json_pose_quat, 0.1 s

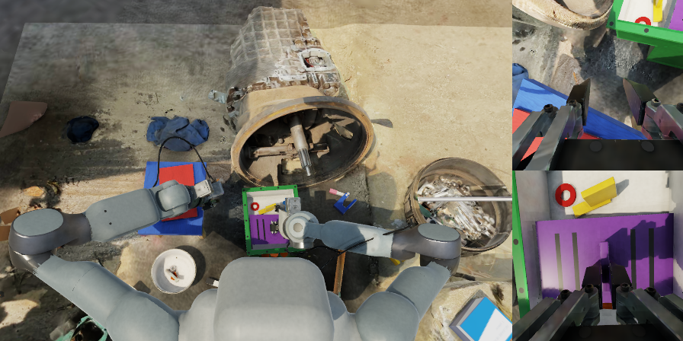R 364 -35 170, 23 22 -95, 9 -97 -21, 8. L 454 172 253, 35 -31 -89, -89 -39 -21, 37. Camera 7 17 1583, 38 1 -93, 2 -100 -1
{"right": {"position": [0.364, -0.035, 0.170], "rotation": [0.109, -0.986, -0.034, -0.122], "gripper": 0.008}, "left": {"position": [0.454, 0.172, 0.253], "rotation": [0.029, 0.800, -0.550, 0.236], "gripper": 0.037}}

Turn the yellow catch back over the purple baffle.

{"right": {"position": [0.363, -0.033, 0.163], "rotation": [0.083, -0.988, -0.041, -0.124], "gripper": 0.000}}
